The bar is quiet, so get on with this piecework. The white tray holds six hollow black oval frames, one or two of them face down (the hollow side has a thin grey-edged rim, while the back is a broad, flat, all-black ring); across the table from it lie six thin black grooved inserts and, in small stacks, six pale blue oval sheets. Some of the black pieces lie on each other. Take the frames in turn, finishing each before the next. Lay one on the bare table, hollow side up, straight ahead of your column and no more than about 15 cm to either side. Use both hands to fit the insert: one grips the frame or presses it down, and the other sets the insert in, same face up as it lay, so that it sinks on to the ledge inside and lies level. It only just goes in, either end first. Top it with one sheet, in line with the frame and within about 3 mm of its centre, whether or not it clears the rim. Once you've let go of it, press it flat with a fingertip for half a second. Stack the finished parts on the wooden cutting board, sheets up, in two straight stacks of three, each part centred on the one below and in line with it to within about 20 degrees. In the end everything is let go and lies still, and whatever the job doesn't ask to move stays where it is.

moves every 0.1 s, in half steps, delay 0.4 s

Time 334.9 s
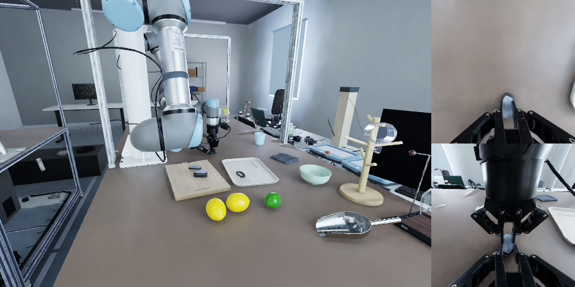C517 R492616564573557537544501410029 L497616566500600500544500410025

L500496500500500500505
L500492500
L500490500500500500466
L500490500500500500466
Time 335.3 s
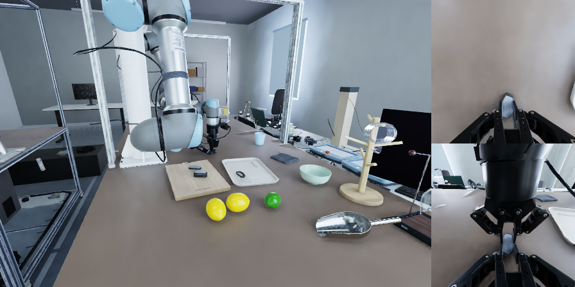C517 R492616564573557537544501410029 L497616566500600500545500411034

L500492500500500500466
L500494500
L503498501500500500480
L504502500500498500494
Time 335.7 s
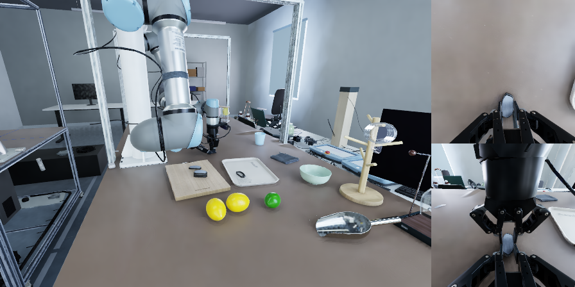C517 R492616564573557537544501410029 L497615566500600500545500411033

L504504500
L506506499
L506506499
L504506500
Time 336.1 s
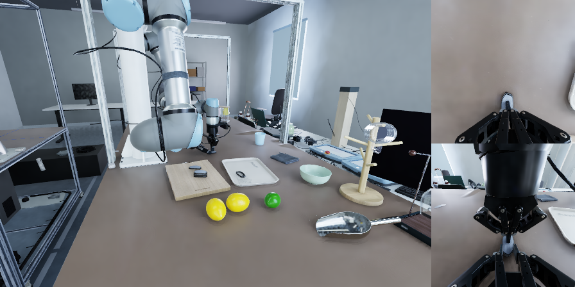C517 R492616564573557537544501410029 L497614566500600500545500411000

L503506501
L501506502
L499506503
L498506504
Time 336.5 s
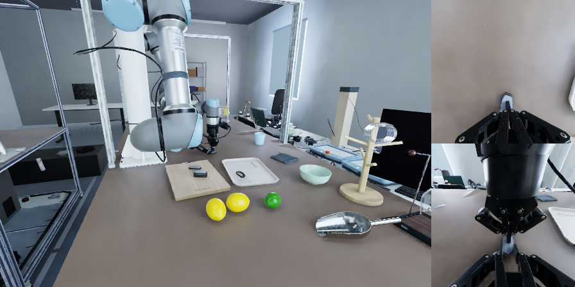C517 R492616564573557537544501410029 L497615566500600500546500411000

L497508507
L495508508
L497508507
L496508505
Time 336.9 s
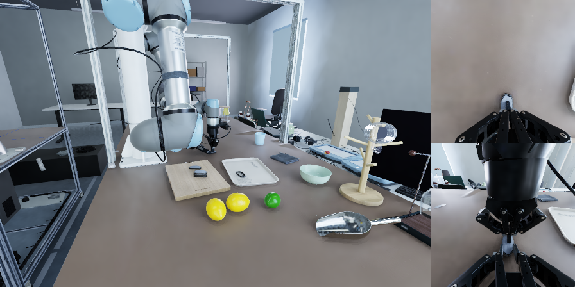C517 R492616564573557537544501410029 L497615566500600500546500411000

L496506505
L496506505
L496506505
L496506505
L498506504
L498506504
L498506504
L498506504
L498506504
L498506504
L498506504
L498506504
L497506507
L496506509
L494504506
L493504504
L493502500
L495502496
L496502493
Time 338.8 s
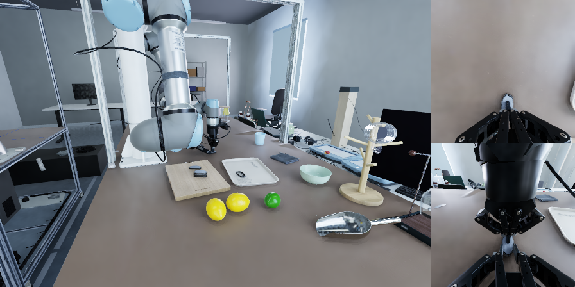C517 R492616564573557537544501410029 L497616566500600499546499411000

L499500494
L501500495
L504498495
L506498499
L505500501
L507500503
L506500506
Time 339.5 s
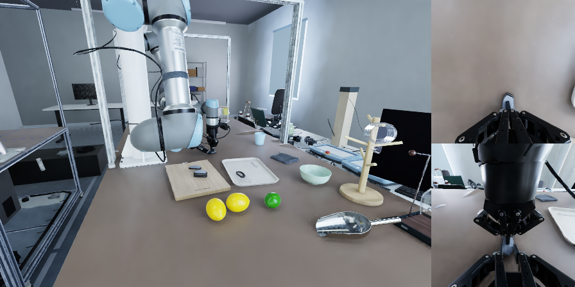C517 R492616564573557537544501410029 L497616566500600500546500411000

L507500508
L505500509
L502502508
L501504509
L500504507
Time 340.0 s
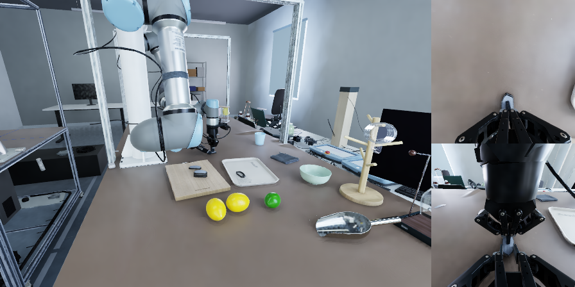C517 R492616564573557537544501410029 L497616566500600500546500411000

L499502505
L498502504
L497502502
L497504499
L499504498
L499504498
L499504498
L499504498
L499504498
L499504498
L499504498
L499504498
L497504499
L497504499
L497504499
L497504499
L497504499
L497504499
L497504499
L497504499
L497504499
L497504499
L497504499
L499500498
L500498496
L500490496
L500482496
L499472498500498500534
L498460501500500500534
L499454505500500500534
L499452510500500500533
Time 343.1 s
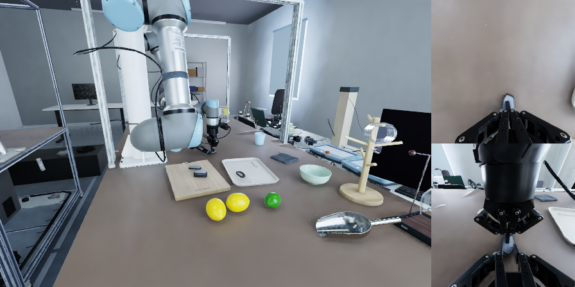C517 R492616564573557537544501410029 L497616567500600500546500411000

L500450512500500500520
L499450510500500500506
L499458510
L499458510
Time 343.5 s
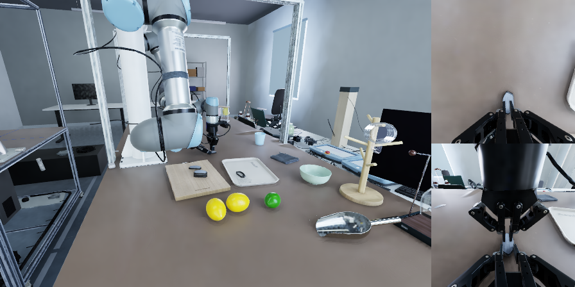C517 R492616564573557537544501410029 L497611567500600500546500411027

L499458510
L499456510
L499452510
L499450510
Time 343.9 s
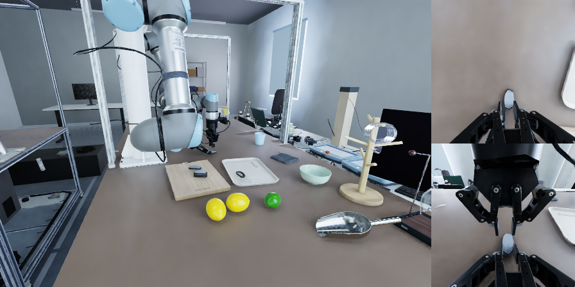C517 R492616564573557537544501410029 L496607568500600500546500411033

L498450513
L499458510
L500470507
L500480504
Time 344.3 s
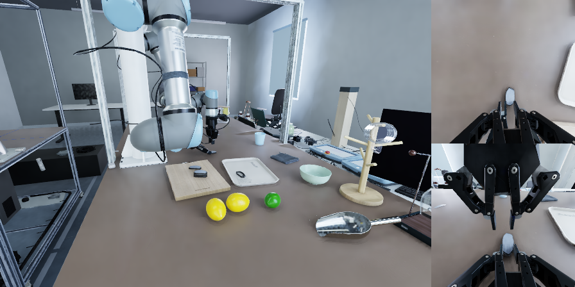C517 R492616564573557537544501410029 L496601569500600500546500411033

L502488503
L503494501
L503496501
L503498501
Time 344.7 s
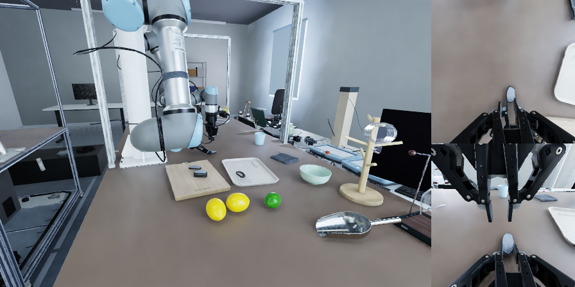C517 R492616564573557537544501410029 L495597570500600500546500411033

L503498501
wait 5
L499506510500498500500
L496520540500490500500
L488542589500482500500
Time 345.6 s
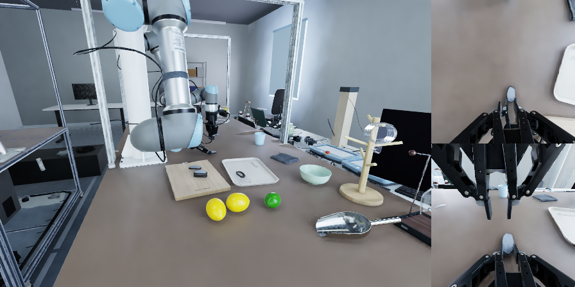C517 R492616564573557537544501410029 L495596570500600500546500411033

L476566647500470500500
L462584706500458500500
L442594760500448500500
L450574713500456500500
L432568742500450500500
L412558768500444500500
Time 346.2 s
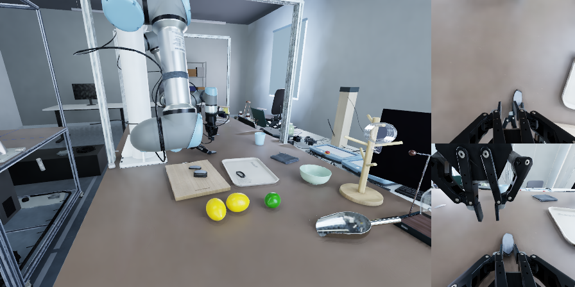C517 R492616564573557537544501410029 L494601582500600500553500415033

L426542716500454500500
L405534744500448500500
L387520757500444500500
L406512707500454500500
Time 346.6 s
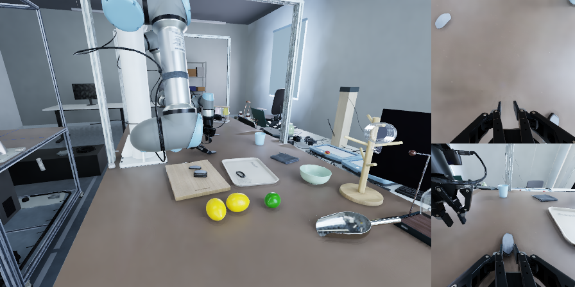C517 R492616564573557537544501410029 L487611611500600500570500428033

L388500720500450500500
L377486717500448500500
L367474718500446500500
L393476668500458500500
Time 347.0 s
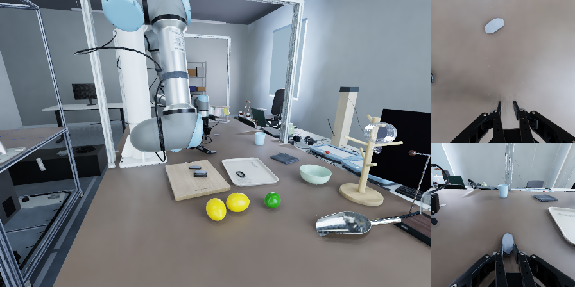C517 R492616564573557537544501410029 L477615637500600500582500443033

L398470649500462500500
L411470620500468500500
L428474594500474500500
L450482565500482500500
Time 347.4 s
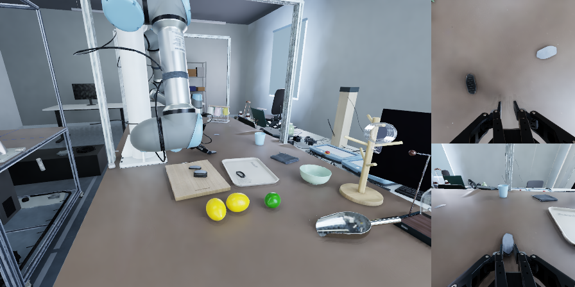C517 R492616564573557537544501410029 L461614666500600500593500464033

L470488539500488500500
L483494519500494500500
L492496510
L496498505
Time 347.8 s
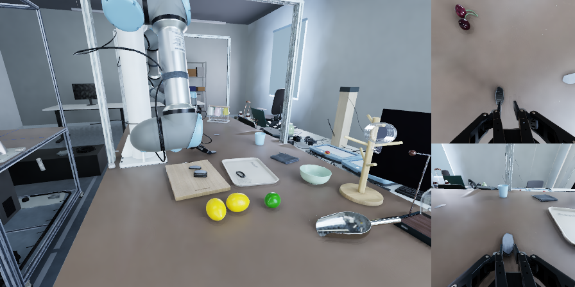C517 R492616564573557537544501410029 L452610680500600500597500475033

hold
hold
hold
R499498498
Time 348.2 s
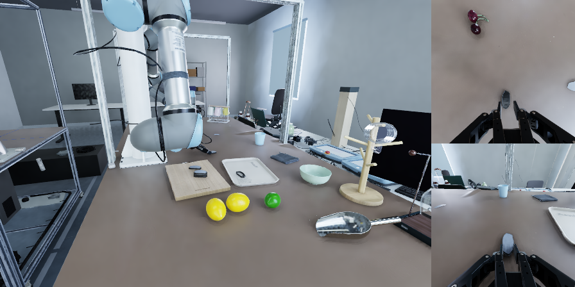C517 R492616564573557537544501410029 L450609682500600500598500478033

R499494498
R500484496
R498472492
R496460493
R496454493
R495450491
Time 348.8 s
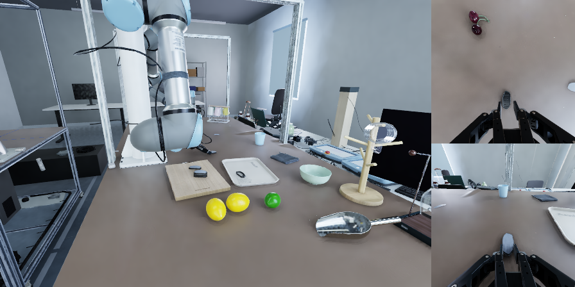C517 R492616563573557537545501410029 L450609683500600500598500478033

R495448491
R495448491
R494458494
R494458494
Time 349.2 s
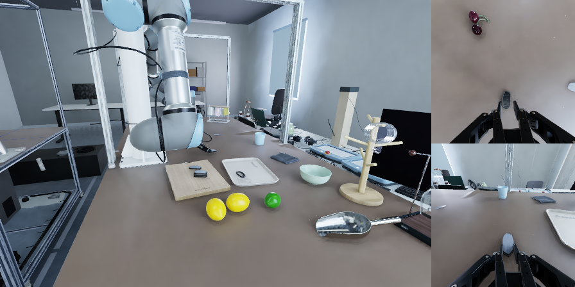C517 R492612562573558537545501410029 L450609683500600500598500478033

R493456492
R495454491
R495450491
R495448491
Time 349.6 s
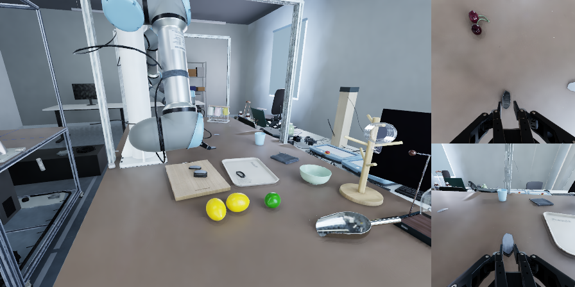C517 R491607561573558537545501410029 L450609682500600500598500478033

R495448491
R494448490
R496458493
R495470496
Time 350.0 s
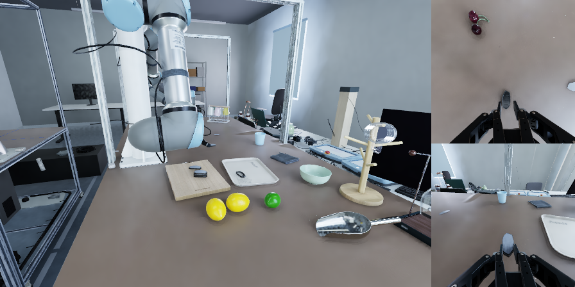C517 R491601560573558537545501410029 L450609682500600500598500478033

R496480498
R497488499
R498492501
R498494501
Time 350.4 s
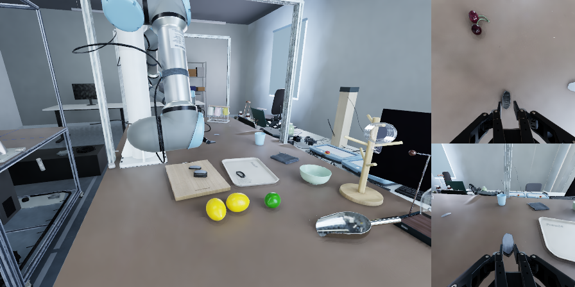C517 R491596559573558537545501410029 L450609682500600500598500478033

R498496501
hold
hold
R498502497
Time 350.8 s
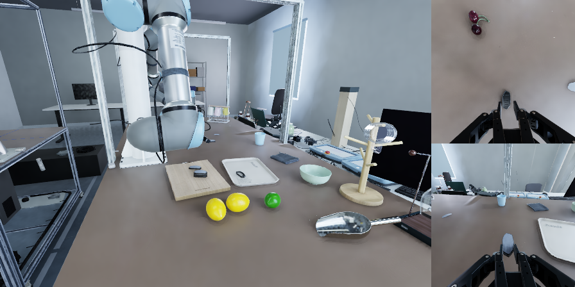C517 R490595559573557537545501410029 L450609682500600500598500478033

R493510488498504501490
R484518472498508504490
R472530454497514507490
R462540432496520509490
R454548411496524509490
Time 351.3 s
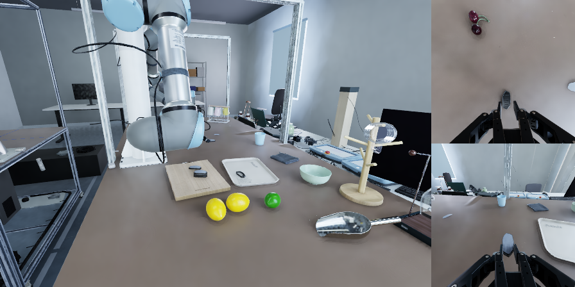C517 R490594559573557537545501410029 L450609682500600500598500478033

R448550393496530509490
R444550378495532508490
R444546366496534505490
R445538356497536502490
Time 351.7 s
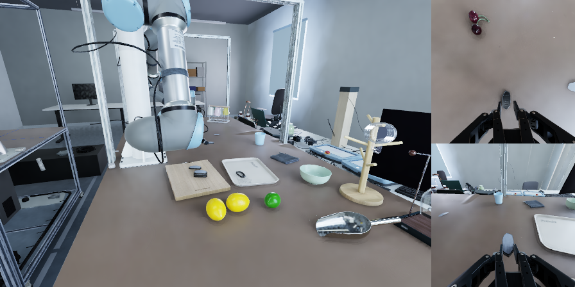C517 R487597554573559533540501408029 L450609682500600500598500478033

R449530351497536499490
R454520353498534497490
R461510356499532494490
R467502366499528491490
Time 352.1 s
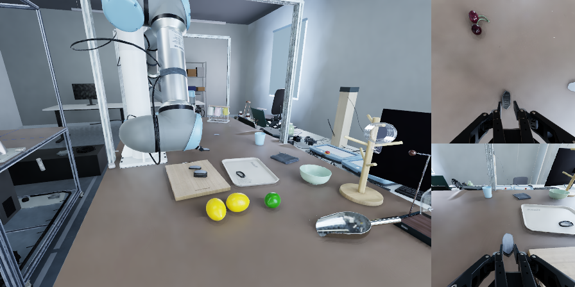C517 R480604538575563521526501403029 L450609682500600500598500478033

R474496378501524490490
R480492396503520489490
R485490416504516491490
R491490438503510493490
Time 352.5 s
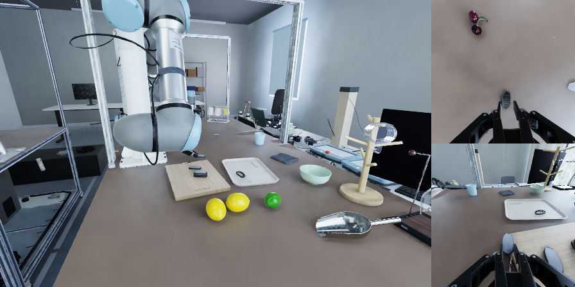C517 R474606520578562509512500401029 L450609682500600500598500478033

R494494459501506495490
R497496476
R499498487
R500500493
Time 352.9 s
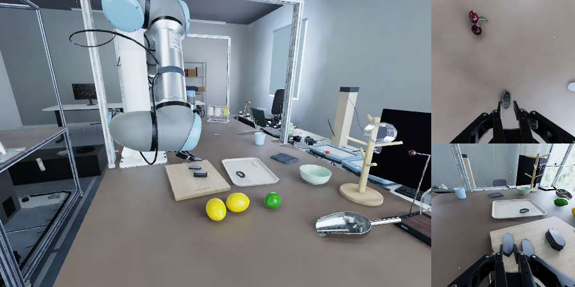C517 R472605508581558503504501400029 L450609682500600500598500478033

hold
hold
hold
hold
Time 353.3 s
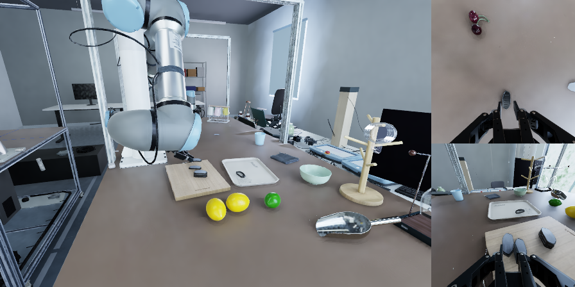C517 R471605506582557503503501400029 L450609682500600500598500478033

hold
R500502488
R500504477
R500504465
R499504459501502502490
R500504456
R499504454
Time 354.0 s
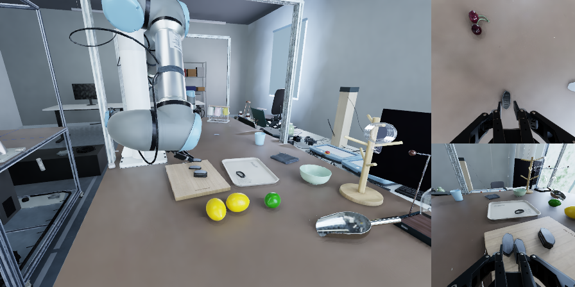C517 R471605505582557502503501400029 L450609682500600500598500478033

R499504463
R499510475
R500516484
R499518491
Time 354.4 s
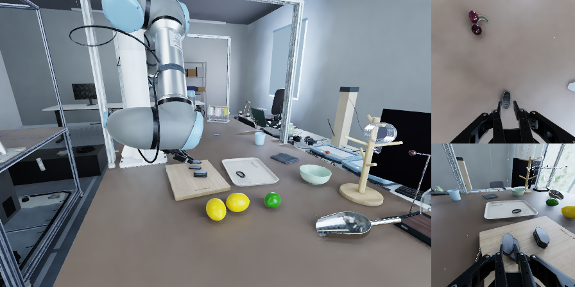C517 R471606500582557502502501400029 L450609682500600500598500478033

R500520496
R501518497
R499514498
R500508500
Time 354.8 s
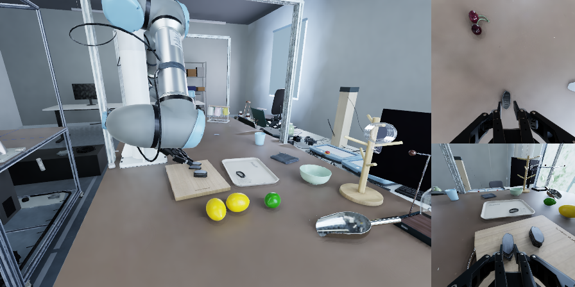C517 R471607497582558502502501400029 L450609682500600500598500478033

R500504500
R500502500500502500514
R500502500500502500514
R500502500500502500514
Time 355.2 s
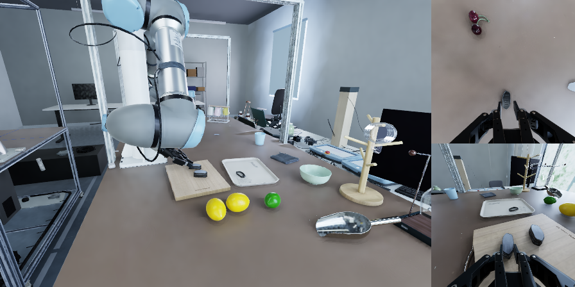C517 R471609496582558502502501400029 L450609682500600500598500478033

R500500500500502500514
R500490500500500500507
R500482500
R503480501499500514500
